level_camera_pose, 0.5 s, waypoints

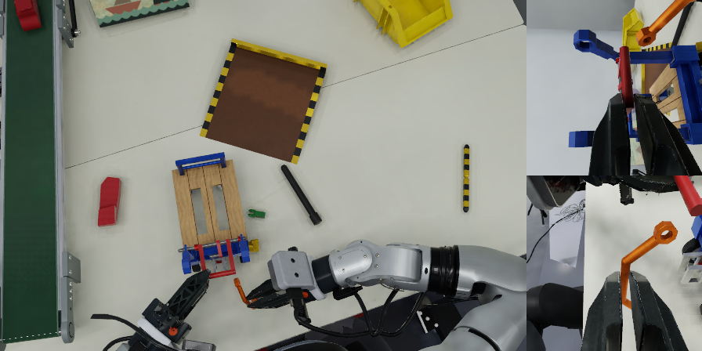R -14 854 113, -88 39 -26, -22 13 97, 6. L -83 815 140, 61 1 79, 1 100 -1, 7. Camera 947, 0 94 34, 100 0 0
R497714278412539474478513597006 L479704285561501579501600499007

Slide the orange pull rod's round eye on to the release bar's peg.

R488715281403517481484522596000 L479704285562501579501600499000
